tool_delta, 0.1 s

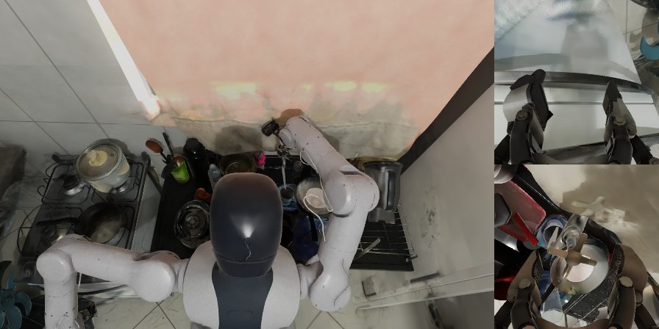R 164 962 658, -2 94 33, 75 -20 63, 75. L -690 1278 50, -26 93 27, -90 -13 -42, 60. Camera 1280, -1 85 52, 100 1 0

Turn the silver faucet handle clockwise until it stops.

R503498488500500500501 L500500500500500500501
